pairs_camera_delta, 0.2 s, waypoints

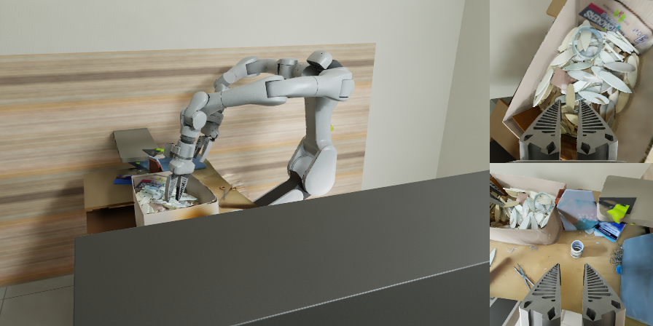R -225 -28 2089, -38 92 7, -57 -29 77, 59. L -285 138 1708, -27 92 27, 62 -5 79, 43. Camera 830, 0 -94 -34

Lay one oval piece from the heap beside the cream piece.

R: position x=+0 y=+0 z=+0 rotation rx=-0.3 ry=+0.0 rz=-0.2 grip=+1 | L: position x=-6 y=+25 z=+8 rotation rx=+0.7 ry=+0.3 rz=+0.3 grip=-1
